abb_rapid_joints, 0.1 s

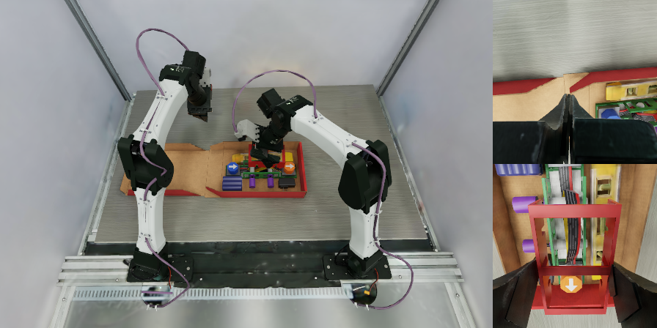R joints 33 117 106 -63 -18 -52, 349 -39 119, 3 40 -91, 100 -4 2, 71. L joints -15 128 132 -68 0 -11, 485 174 164, 43 -11 -90, -8 -99 9, 0. Camera -112 24 853, 50 1 -87, -1 -100 -2
T_ROB_R: MoveAbsJ [33.3,116.8,105.7,-63.1,-18.3,-51.7], vmax, fine, tool0;
T_ROB_R: g_MoveTo 70.9;
T_ROB_L: MoveAbsJ [-15.3,127.6,132.4,-68.0,-0.3,-11.0], vmax, fine, tool0;
T_ROB_L: g_MoveTo 0.0;

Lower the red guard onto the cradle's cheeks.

T_ROB_R: MoveAbsJ [34.6,118.0,104.5,-61.1,-19.2,-50.2], vmax, fine, tool0;
T_ROB_R: g_MoveTo 29.3;
T_ROB_L: MoveAbsJ [-14.7,129.0,132.2,-71.9,-4.9,-11.4], vmax, fine, tool0;
